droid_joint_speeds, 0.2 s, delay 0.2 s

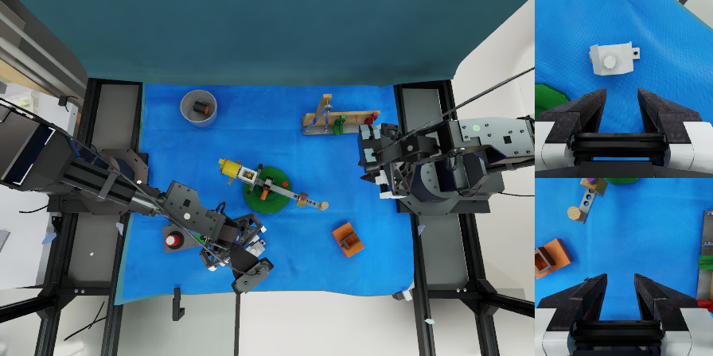R joints 3 -32 39 0 63 0, -13 -211 202, -1 34 -94, 100 5 0, 28. L joints -22 11 13 -10 52 36, -188 75 101, -21 -18 -96, -60 80 -2, 33. Camera -167 21 772, 23 -2 -97, 0 -100 2

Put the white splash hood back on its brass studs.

[0.00, 0.00, 0.00, 0.00, 0.00, 0.00, 0.56, 0.00, 0.06, -0.08, -0.04, -0.04, -0.07, 0.45]
